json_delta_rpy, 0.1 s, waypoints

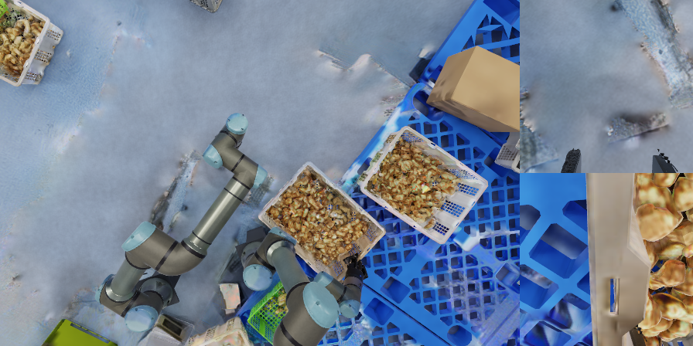R -160 -682 307, 18 -45 -88, 89 45 -5, 16. L 495 -293 346, -30 33 -90, 89 44 -13, 49. Camera 549 -442 1749, -13 3 -99, -34 -94 1

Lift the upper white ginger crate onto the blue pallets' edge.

{"right": {"position": {"x": -7.2, "y": -3.2, "z": 0.9}, "rotation": {"roll": -0.4, "pitch": 1.3, "yaw": -0.2}, "grip": 0.00}, "left": {"position": {"x": 3.0, "y": 2.4, "z": 1.3}, "rotation": {"roll": 0.2, "pitch": -0.9, "yaw": 0.0}}}
